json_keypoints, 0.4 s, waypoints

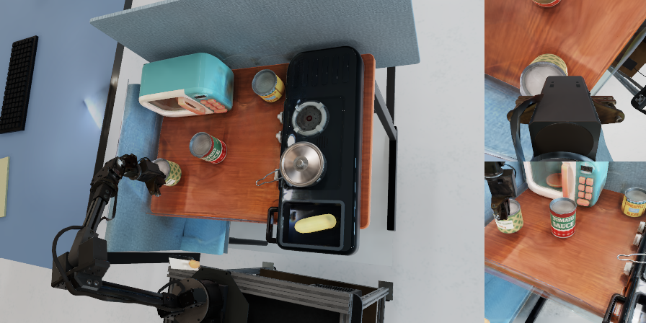R 267 150 90, 0 0 -100, -86 -52 0, 8. Camera 160 -499 892, 17 46 -87, 11 -89 -45
{"arm": {"points": [267.7, 149.7, 210.0, 279.3, 157.5, 90.0, 255.0, 142.9, 90.1]}}

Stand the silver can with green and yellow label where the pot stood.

{"arm": {"points": [245.2, 19.7, 209.5, 252.6, 25.4, 89.5, 235.5, 14.9, 89.6]}}
